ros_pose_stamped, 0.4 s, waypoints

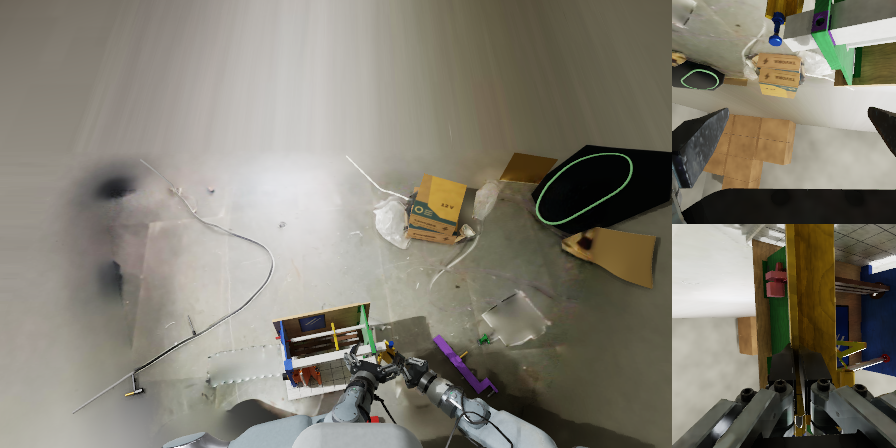R 403 -123 153, 66 70 -28, -73 68 -1, 5. L 375 -77 323, 77 -32 -56, 28 95 -15, 101. Camera 41 14 1564, 50 2 -87, 1 -100 -2
right_pose: {position: {x: 0.4028, y: -0.1229, z: 0.1530}, orientation: {x: -0.322, y: 0.732, z: 0.236, w: 0.552}}
right_gripper: {position: 0.0050}
left_pose: {position: {x: 0.3752, y: -0.0774, z: 0.3234}, orientation: {x: 0.093, y: 0.878, z: -0.133, w: 0.451}}
left_gripper: {position: 0.1005}

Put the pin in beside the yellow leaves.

right_pose: {position: {x: 0.3970, y: -0.1167, z: 0.1495}, orientation: {x: -0.321, y: 0.726, z: 0.244, w: 0.557}}
right_gripper: {position: 0.0000}
left_pose: {position: {x: 0.3751, y: -0.0775, z: 0.3233}, orientation: {x: 0.093, y: 0.878, z: -0.133, w: 0.451}}
left_gripper: {position: 0.1014}
